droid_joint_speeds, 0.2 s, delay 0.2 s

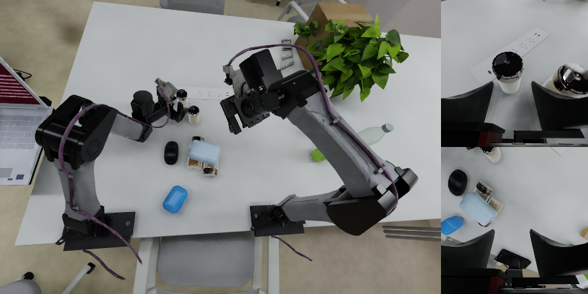R joints 30 89 88 -65 0 0, 282 -143 211, 35 22 -91, 50 -86 -1, 75. L joints -20 127 55 59 24 4, 470 61 38, 69 -70 -20, -71 -71 2, 79. Camera 7 3 707, 36 -14 -92, -5 -99 14

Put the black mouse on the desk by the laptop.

[0.00, 0.00, 0.00, 0.00, 0.00, 0.00, 0.14, 0.12, -0.87, -0.34, -1.09, 0.00, -0.31, 0.09]
